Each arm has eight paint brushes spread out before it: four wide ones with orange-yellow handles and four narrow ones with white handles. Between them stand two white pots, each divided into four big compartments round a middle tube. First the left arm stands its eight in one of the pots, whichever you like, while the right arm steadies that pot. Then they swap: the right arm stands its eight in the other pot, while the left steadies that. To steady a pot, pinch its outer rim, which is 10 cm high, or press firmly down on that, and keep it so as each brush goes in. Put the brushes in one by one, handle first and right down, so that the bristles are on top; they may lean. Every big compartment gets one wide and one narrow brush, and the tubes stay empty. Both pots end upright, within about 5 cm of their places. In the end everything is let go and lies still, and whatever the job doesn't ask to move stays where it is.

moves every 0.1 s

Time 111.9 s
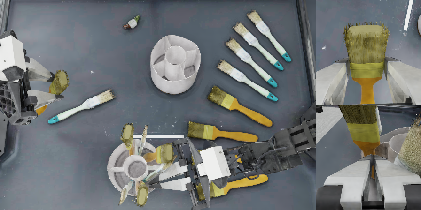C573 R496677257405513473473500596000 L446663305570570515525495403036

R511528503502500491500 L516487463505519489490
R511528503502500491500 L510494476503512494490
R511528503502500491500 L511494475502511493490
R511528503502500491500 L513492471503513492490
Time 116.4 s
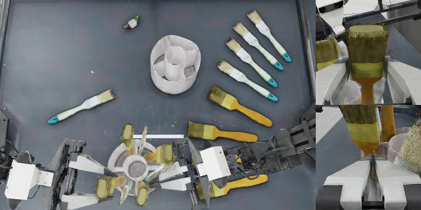C573 R496677257405513473473500596000 L478658256598506483483514403037

R511528503502500491500 L496521509
R511528503502500491500 L496517508
R511528503502500491500 L495517508501500502490
R511528503502500491500 L496517508
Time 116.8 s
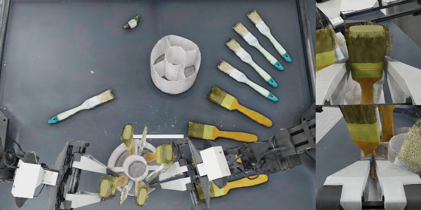C573 R496677257405513473473500596000 L478664257598506483482515403037

R511528503502500491500 L496515508
R511528503502500491500 L495514508
R511528503502500491500 L495513507
R511528503502500491500 L495512508
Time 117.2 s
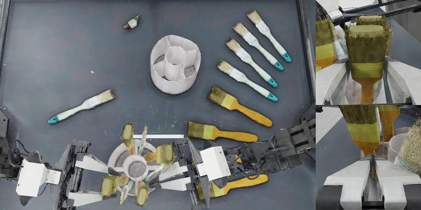C573 R496677257405513473473500596000 L478668257598506482482515403037

R511528503502500491500 L495512508
R511528503502500491500 L495510508
R511528503502500491500 L495507508
R511528503502500491500 L495504508
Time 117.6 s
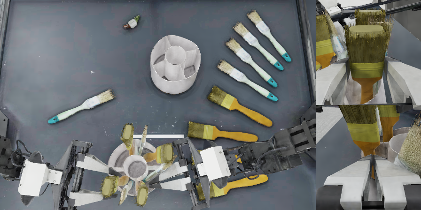C573 R496677257405513473473500596000 L478669257598506482481515403037

R511528503502500491500 L495504508
R511528503502500491500 L495504508
R511528503502500491500 L495504508
R511528503502500491500 L496503506
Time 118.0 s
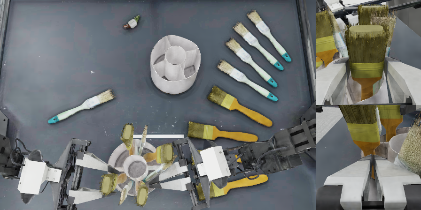C573 R496677257405513473473500596000 L478670259598507483482515403037

R511528503502500491500 L498501503
R511528503502500491500
R511528503502500491500
R511528503502500491500
R511528503502500491500 L500499500500500500514
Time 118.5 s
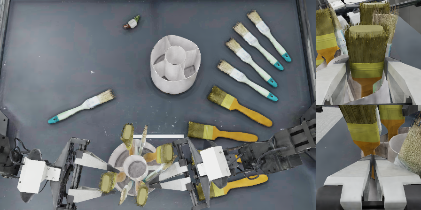C573 R496677257405513473473500596000 L477671259598508483482515403037

R511528503502500491500 L500499500500500499510
R511528503502500491500 L500499500500500499508
R511528503502500491500
R511528503502500491500
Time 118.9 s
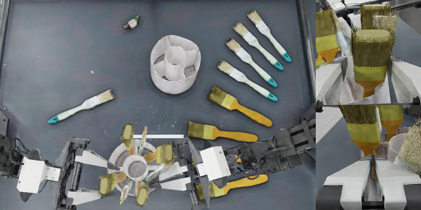C573 R496677257405513473473500596000 L477670259598507484483515403046

R511528503502500491500
R511528503502500491500 L486498502501500502500
R511528503502500491500 L473496504501501504500
R511528503502500491500 L470492504502503511500
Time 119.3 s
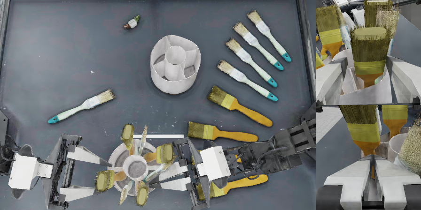C573 R496677257405513473473500596000 L472669261598511484482515403046

R511528503502500491500 L472492502504505517500
R511528503502500491500 L478495505504505521500
R511528503502500491500 L481499509503503522500
R511528503502500491500 L485504515502500523500
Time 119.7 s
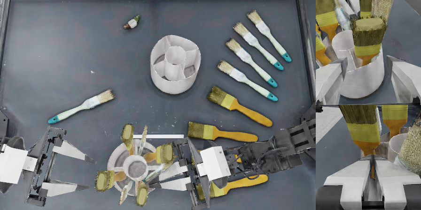C573 R496677257405513473473500596000 L464668263592535480474512404046

R511528503502500491500 L489505516500498522500
R511528503502500491500 L494506518499496521500
R511528503502500491500 L497506519499494521500
R511528503502500491500 L499506521498492520500
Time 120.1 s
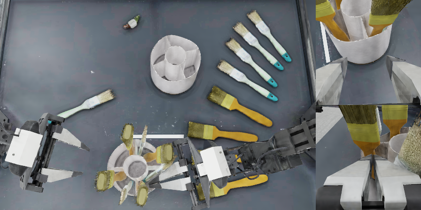C573 R496677257405513473473500596000 L459672271579559485478504403046

R511528503502500491500 L499506521498491519500
R511528503502500491500 L501506522498490519500
R511528503502500491500 L501506523499490519500
R511528503502500491500 L501507524500491519500
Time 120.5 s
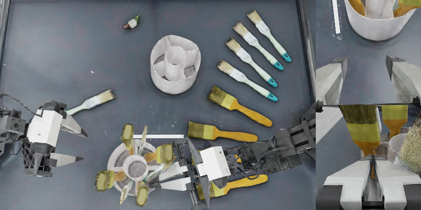C573 R496677257405513473473500596000 L457676279565576491490497401046

R511528503502500491500 L501508524499490519500
R511528503502500491500 L501508523497488518500
R511528503502500491500 L501508523497488518500
R511528503502500491500 L501508524497488518500
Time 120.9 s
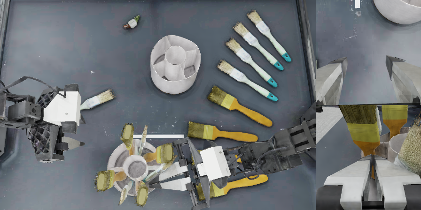C573 R496677257405513473473500596000 L456679286549587496503493400046

R511528503502500491500 L501508524497488518500
R511528503502500491500 L501508524497488518500
R511528503502500491500 L501508524498489519500
R511528503502500491500 L501508524497489519500
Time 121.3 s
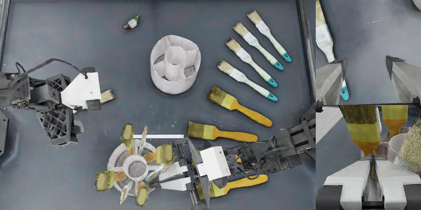C573 R496677257405513473473500596000 L454684295525597498522492403046

R511528503502500491500 L500508525497489519500
R511528503502500491500 L500508526497488519500
R511528503502500491500 L500508525498488518500
R511528503502500491500 L502511524498490517500
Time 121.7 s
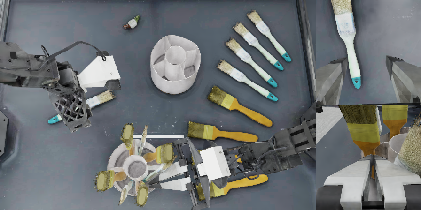C573 R496677257405513473473500596000 L452688304502600496537495407046

R511528503502500491500 L503512522498492515500
R511528503502500491500 L505511519498493512500
R511528503502500491500 L505506512499496507500
R511528503502500491500 L507506507500498503500
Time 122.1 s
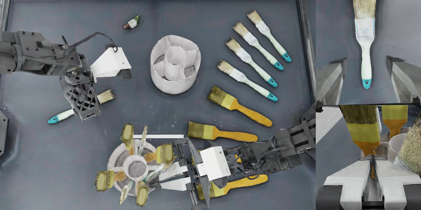C573 R496677257405513473473500596000 L452692309489599493544498410046

R511528503502500491500 L509506505
R511528503502500491500 L509507505
R511528503502500491500 L509506505500500500500
R511528503502500491500 L508505506
